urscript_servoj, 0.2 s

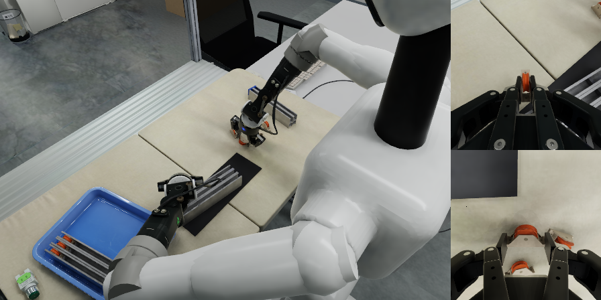R joints -84 -18 141 -76 28 -6 37, 450 -232 28, 28 -19 -94, 96 4 28, 50. L joints -55 35 -90 -93 -19 23 -20, 461 76 86, 54 -45 -71, -65 -76 -1, 14. Camera -22 428 881, 43 -50 -75, -76 -65 0
servoj([-1.4729, -0.3154, 2.4631, -1.3271, 0.4957, -0.1012, 0.6427]) # right
rq_move(113) # right
servoj([-0.9565, 0.6048, -1.5727, -1.6179, -0.3343, 0.3982, -0.3557]) # left
rq_move(214) # left

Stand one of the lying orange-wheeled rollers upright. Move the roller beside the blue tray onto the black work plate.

servoj([-1.4673, -0.3656, 2.4358, -1.3867, 0.4778, 0.0044, 0.6370]) # right
rq_move(144) # right
servoj([-0.9346, 0.6107, -1.5831, -1.6941, -0.3819, 0.3884, -0.3732]) # left
rq_move(255) # left
